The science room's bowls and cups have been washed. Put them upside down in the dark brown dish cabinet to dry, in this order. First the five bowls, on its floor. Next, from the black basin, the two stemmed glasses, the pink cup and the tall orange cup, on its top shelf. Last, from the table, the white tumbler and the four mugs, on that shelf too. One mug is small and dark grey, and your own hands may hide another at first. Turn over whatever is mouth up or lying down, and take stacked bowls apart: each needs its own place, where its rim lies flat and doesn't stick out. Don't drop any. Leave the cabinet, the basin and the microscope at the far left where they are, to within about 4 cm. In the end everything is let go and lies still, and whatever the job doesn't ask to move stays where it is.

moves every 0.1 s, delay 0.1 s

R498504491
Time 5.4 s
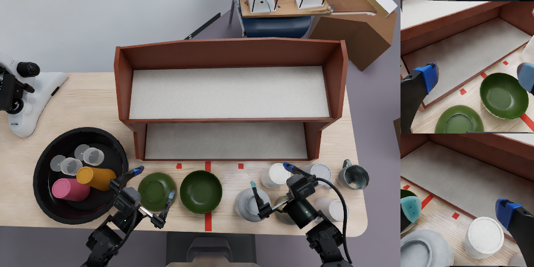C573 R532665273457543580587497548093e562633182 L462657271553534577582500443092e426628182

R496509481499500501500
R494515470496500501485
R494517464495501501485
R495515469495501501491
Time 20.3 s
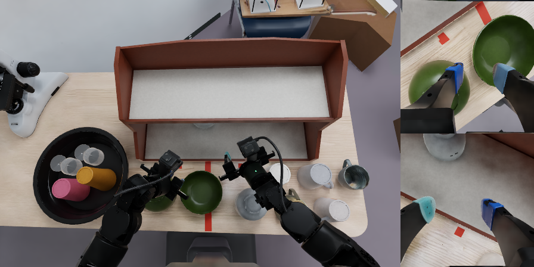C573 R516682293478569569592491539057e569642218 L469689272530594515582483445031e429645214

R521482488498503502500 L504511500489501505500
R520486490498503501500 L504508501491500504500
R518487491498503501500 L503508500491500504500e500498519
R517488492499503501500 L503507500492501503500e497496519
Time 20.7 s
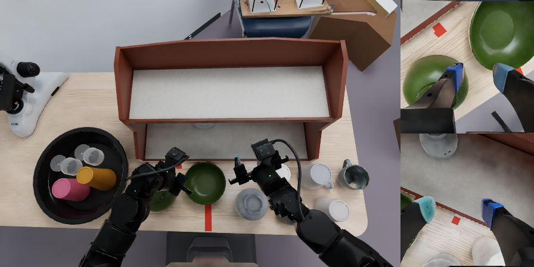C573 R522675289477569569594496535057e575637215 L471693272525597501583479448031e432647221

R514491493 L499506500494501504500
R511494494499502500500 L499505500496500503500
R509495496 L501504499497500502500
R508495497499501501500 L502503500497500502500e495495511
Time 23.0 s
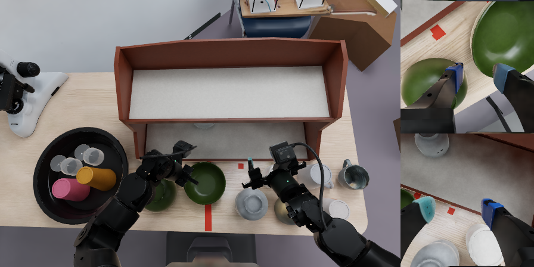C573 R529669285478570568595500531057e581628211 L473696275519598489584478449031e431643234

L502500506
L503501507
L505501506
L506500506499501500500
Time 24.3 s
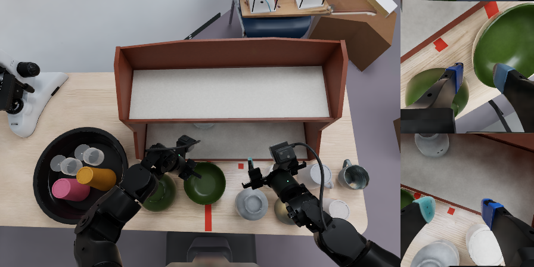C573 R529669285478570568595500531057e581628211 L474699279518598490584480449031e433641239

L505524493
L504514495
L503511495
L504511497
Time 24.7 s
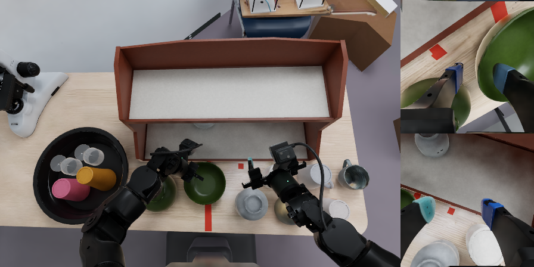C573 R529669285478570568595500531057e581628211 L475705279518598490584480450031e435643239

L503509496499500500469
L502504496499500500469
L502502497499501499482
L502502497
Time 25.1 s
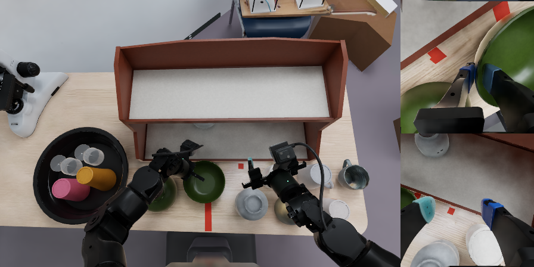C573 R529669285478570568595500531057e581628211 L475707278517598489584480449005e436643239

L502501498
L502501498
L502495498
L501488498
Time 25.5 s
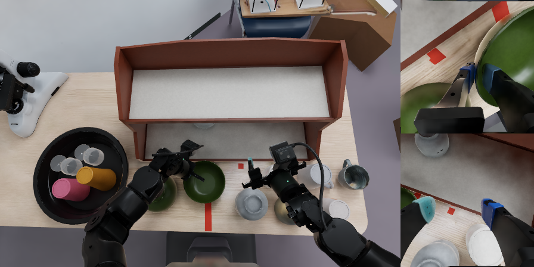C573 R529669285478570568595500531057e581628211 L476707278517598489583479449004e436643239

L501484499
L499484502
L500490502
L500495502
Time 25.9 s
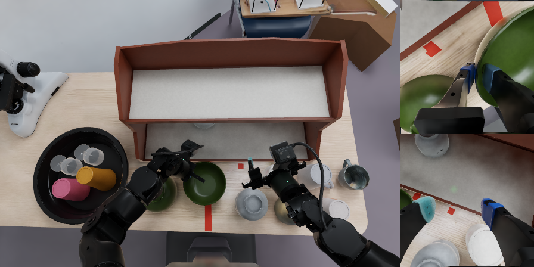C573 R529669285478570568595500531057e581628211 L476703277518598488583479449004e434643239

L500497502
L499497502
L499498502
L499498502
L500498501
L500499501
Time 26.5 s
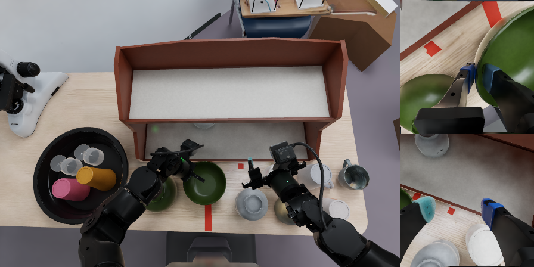C573 R529669285478570568595500531057e581628211 L476702277518598488583478449004e434643238

hold
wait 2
R501499502498501502500 L500495502503500499496
R501497504496501504500 L501491502506500497496
R501494507494502506500 L502489504510500492496
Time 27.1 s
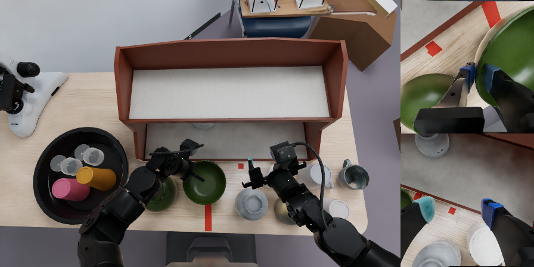C573 R529669285476572565595504530057e581629211 L476700278520598492583479448004e432642237

R502491509494502507500 L503491502513500490496
R502488511494502508500 L502491503515501489496
R503488512493503508500 L505490503515501488496
R502487513493503509500 L504489504515501489496
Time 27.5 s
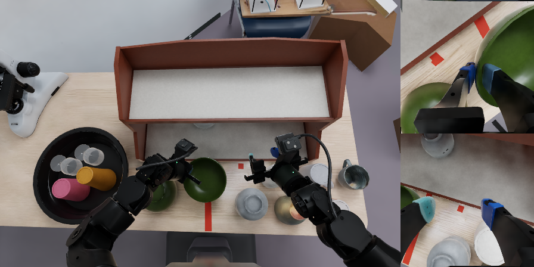C573 R529666288470576558595518526057e581629213 L478696281535593512580477444004e427641231

R500487513493503510500 L504489504515501489496
R499487512493503510535 L504488505515501489496
R496487512493502510535 L503488505514500489496
R494487511493502511522 L504488505515500488496
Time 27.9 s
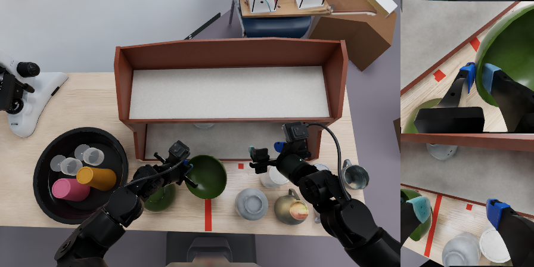C573 R530662291462579549593533518088e580630217 L479690284549581532576478439004e423640225

R493487510493502511505 L504488504515501488496
R491488509493502511500e485519510 L504488503514501489496
R490488509492502511500e481522511 L503487505514500489496
R485489508492502513500 L503487504514500489496
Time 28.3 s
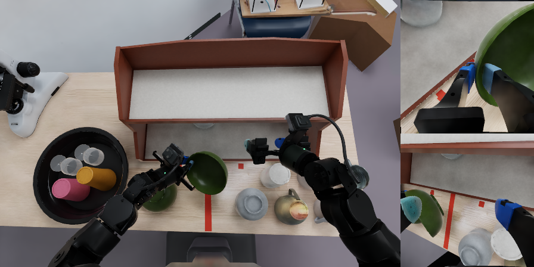C573 R527659293453579540588547511092e577634221 L482684287562562548571480433004e421639221

R484489506492502513500 L503487504514500489496
R485489506492502512500 L503487504514500489496
R485490505492501511500e478518513 L503487505514500489496
R484491504492501511500e475519512 L503487504514500488496
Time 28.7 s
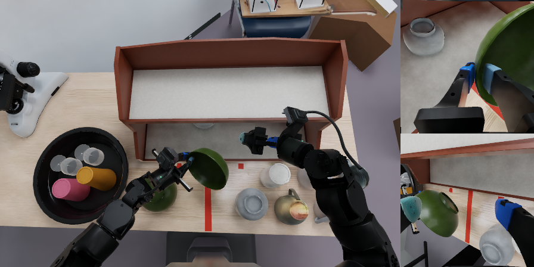C573 R523656294443576531580559502092e571639225 L482677290570540559569484429004e422640219

R480490504492501513500 L504486504514500488496
R481491503492500512500 L503486504514500488496
R483492504492501511500e479511512 L504485504514500488496
R484493502491501511500e477512511 L503486504514500488496
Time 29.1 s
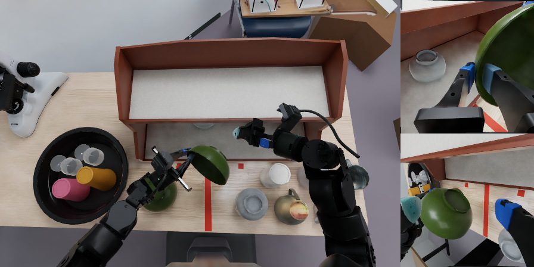C573 R517654294433571523571570492092e565643229 L484671292575514565566488426004e424642219

R483493502492500511500 L504486504513501489496
R488495502495500508500 L503492503508501493496
R491496502497500506500 L503493502507500494496
R492496501497500505500 L504493501507501494496
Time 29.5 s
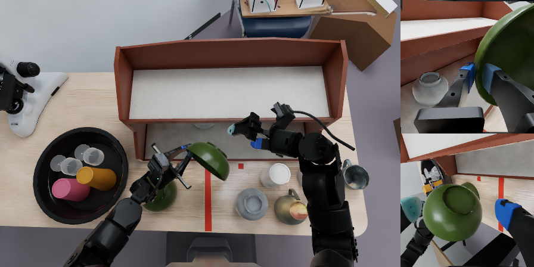C573 R513653295426565518563576485092e560646231 L484665294575494566565491425004e427644220

R493496501496500505500e488505505 L504493501506501495496
R494497501497500504500e488505505 L503494502506500495496
R494497502498500504500 L504497500504501497496
R494497501498499504500 L504497500504501497496
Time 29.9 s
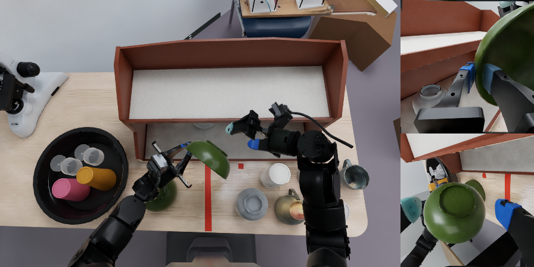C573 R512653294423562515560578481092e557647232 L484663295575485565564493424004e429645222

R495497501497500504500 L503494500505501495496
R495497501497500504500 L504495500504501496496
R496497501 L504499499
R497497501 L503500499
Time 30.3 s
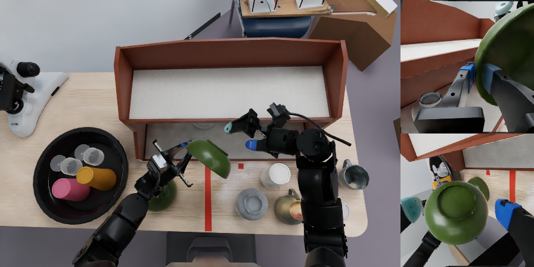C573 R511653295421560513557579478092e556647232 L485661295574478563564494423004e430646223

R498498501 L503500499
R498498501 L503500499
R498498501 L503500499
R498498500
hold
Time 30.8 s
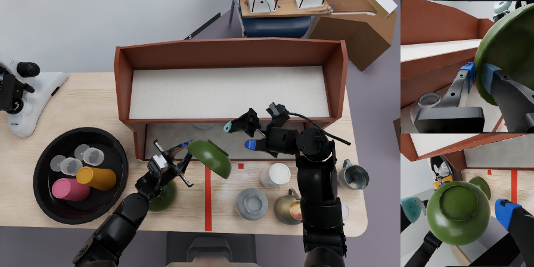C573 R511652295421560513557580478092e556647232 L485661295574478563563494423004e431646223

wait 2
R492505496500502501500
R486510492499503502500
R486512490497502502500
R487512491497501501500
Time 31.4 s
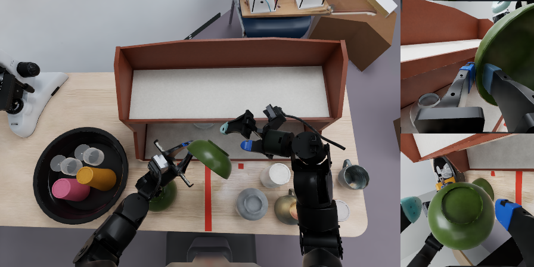C573 R507654293420558515554581477092e553649231 L485661295575478563563494423004e431646223

R488510493
R488509493e487506493
R490508495499501500500e487506494
R491505496
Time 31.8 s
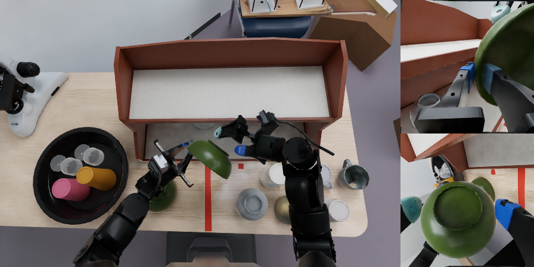C573 R503656292420558515554581475092e550651229 L485661295575478563563494423004e431646223

R493504497
R494505497
R493506496
R493506496
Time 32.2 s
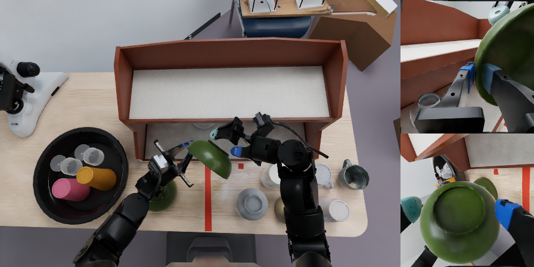C573 R501657292420557516553581475092e548652228 L485661295575478563563494423004e431646223

R495505497499499500460
R497503498500499500460
R499503498500500500460
R498501497500499501460 L501502498
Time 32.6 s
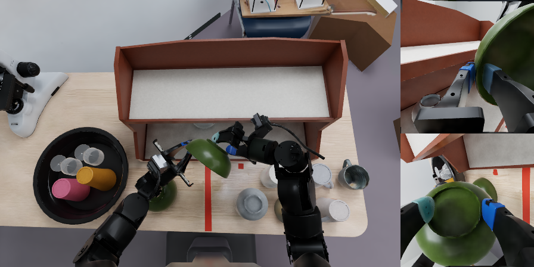C573 R501659292421559517554580474048e548652227 L484660296573476564565494424005e431646223

R496499497500499502460 L502504497
R494496496500498502468 L504505497
R493495496500497503484 L506507495498502503496
R492493496501497504500 L508508494498503503496
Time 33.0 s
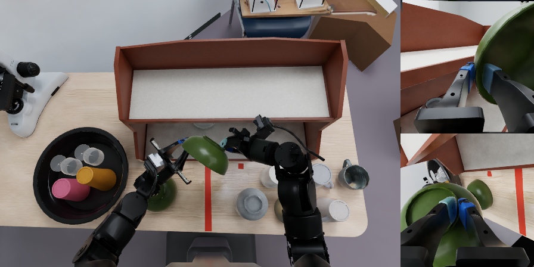C573 R502661292423561517555578472004e548652226 L483658297571474565566494425005e430646223

R492493496501497504500 L508509494498503503496
R491492496501497504500 L508509494498503503496
R492492496501497504497 L508508494498503503496
R492492496501497504497 L508507494498503503496
R491492496501497504497 L508508494498503503496
R491493496501497504497 L508509494498503503496
R492492496501497504497 L508508494498503503496
R492492496501497504497 L508508494498503503496
R492492496501497504497 L508508494498503503496
R491492496501497504497 L508508494498503503496
R491492496501497504497 L508508494498503503496
R492493496501497504497 L508508494498503503496
R492492496501497504497 L508508494498503503496
R491492496501497504497 L508509494498503503496
R491492496501497504497 L508509494498503503496
R492492496501497504497 L508508494498503503496
R492492496501497504540 L509507494498503503496
R491492496501497504540 L508508494498503503496
R492494497501497503540 L506507495498502502496
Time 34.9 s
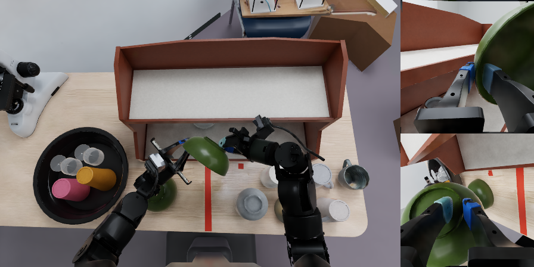C573 R502660291421559517554580473035e548652226 L484660296573476564565496424005e431646223

R495497498501498502540 L503503497
R498499499500499501540
R501501500500500499530 L498499501
R503504502500501498513 L495496503
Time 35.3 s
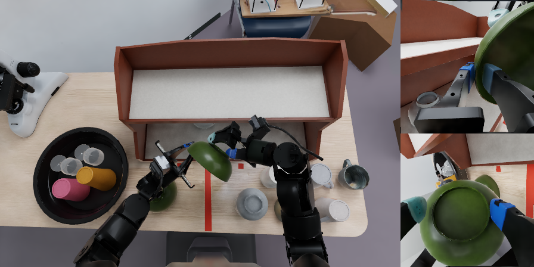C573 R499658290418556514552582476089e547652226 L486662294575479562563495422005e431646223

R505504503500502497500 L495496503
R504503502 L496496503
R503502501 L497497502
R502502501 L498498502
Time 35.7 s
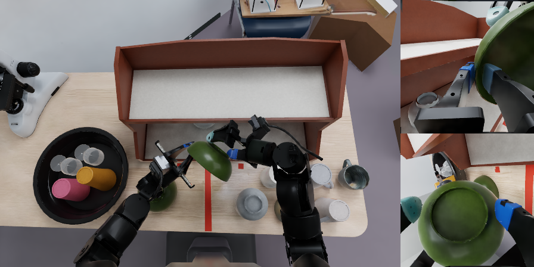C573 R499658290419557515553581475092e547652227 L486662294575478563563495423005e431646223

R508498502 L498499501
R513494503
R517491504
R517492505
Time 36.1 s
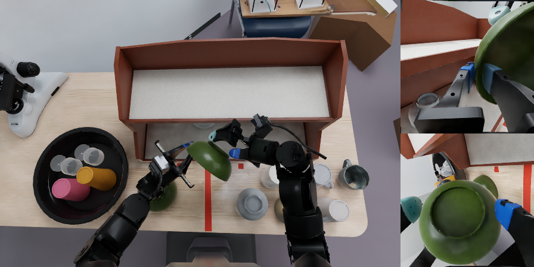C573 R502657291419557515553581475092e549651227 L486661294575478563563495423005e431646223

R515493504
R512495504
R508497503
R508497502
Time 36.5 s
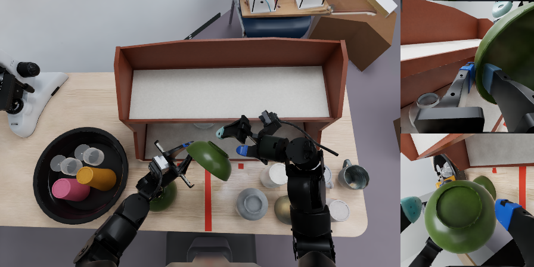C573 R506655292420558515553581476092e551650229 L486661294575478563563495423005e431646223

R508496502
R509496503
R509496502
R508497502
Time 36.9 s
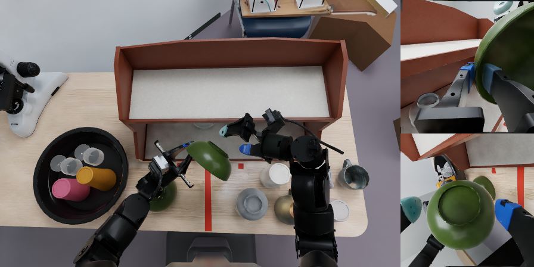C573 R508653292419557515553581476092e552650229 L486661294575478563563495423005e431646223

R505499501
R503500501
R502500501
R502500501
R502500500
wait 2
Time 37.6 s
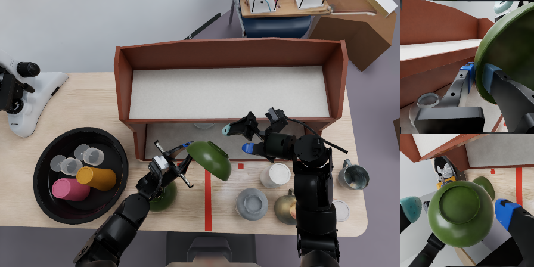C573 R509653293420558516553581475092e553650229 L486661294575478563563495423005e431646223

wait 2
R492503495503501498500
R486505491505502496500
R486505490504500498500
R485507492
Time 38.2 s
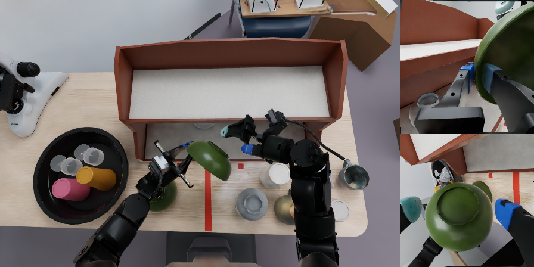C573 R507653291422560520556580478092e552650227 L486661294575478563563495423005e431646223

R487508495501500500500
R486507495
R488505495
R491503496
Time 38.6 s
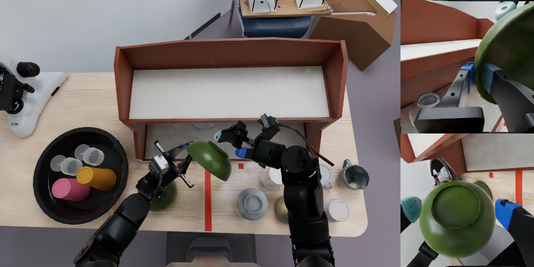C573 R504656290423560521556580478092e550652225 L486661294575478563563495423005e431646223

R491503497
R491504498
R490505497
R491505498
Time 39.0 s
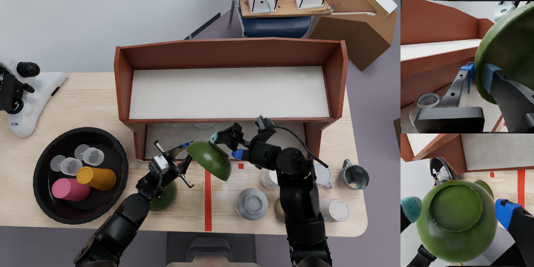C573 R502657290423560521556580479092e549652224 L486661294575478563563495423005e431646223

R493503498500499500460
R495502498500500500460
R497501499500500500460
R497501499500500500460
